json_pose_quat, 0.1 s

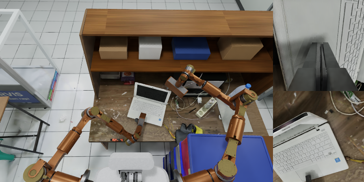R 586 -304 242, 16 3 -99, -68 -72 -13, 84. L 456 -88 38, 70 -21 -68, 65 -20 73, 0. Camera -6 -6 1338, 48 -2 -88, -1 -100 2
{"right": {"position": [0.586, -0.304, 0.242], "rotation": [0.043, -0.925, 0.371, -0.069], "gripper": 0.084}, "left": {"position": [0.456, -0.088, 0.038], "rotation": [0.319, 0.737, 0.545, 0.240], "gripper": 0.000}}

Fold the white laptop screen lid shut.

{"right": {"position": [0.611, -0.294, 0.241], "rotation": [0.028, -0.957, 0.272, -0.101]}}
